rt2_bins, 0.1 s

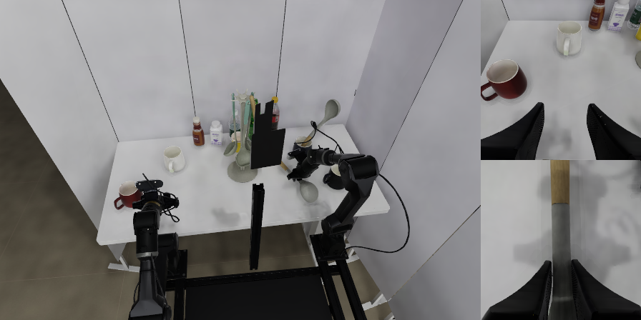R 287 -241 47, 34 16 -93, 34 -94 -4, 18. L 126 312 209, 83 1 -56, 1 -100 -1, 43. Camera -544 105 1044, 69 -8 -71, -12 -99 0

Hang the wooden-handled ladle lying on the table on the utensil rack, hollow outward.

0 118 140 134 140 141 126 255 137 116 132 106 134 127 143
